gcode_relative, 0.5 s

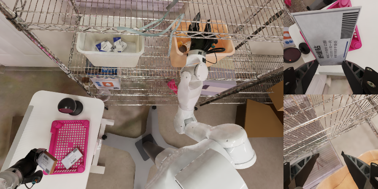R 484 -438 447, 72 -64 27, -49 -74 -47, 72. L 357 515 176, 28 -8 -96, -56 80 -23, 59. Camera 225 91 876, 21 -22 -95, -52 -85 8

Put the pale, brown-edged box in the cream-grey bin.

T1 G91 G1 X-62.2 Y89.3 Z4.4 A-13.1 B-6.6 C0.4 S72.3
T2 G91 G1 X64.3 Y-35.8 Z-0.2 A-4.0 B-7.7 C20.3 S19.3
